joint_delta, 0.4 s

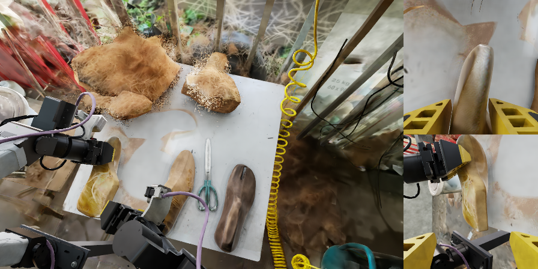R joints 70 90 54 0 4 74, 164 109 154, 35 74 -57, 7 -63 -78, 72. L joints 1 83 48 -40 21 -11, 284 253 70, 26 -35 -90, 10 -92 39, 36. Camera 158 -73 762, 36 12 -93, 31 -95 0

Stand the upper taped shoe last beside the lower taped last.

R545583499635553539501 L547491478475580508464
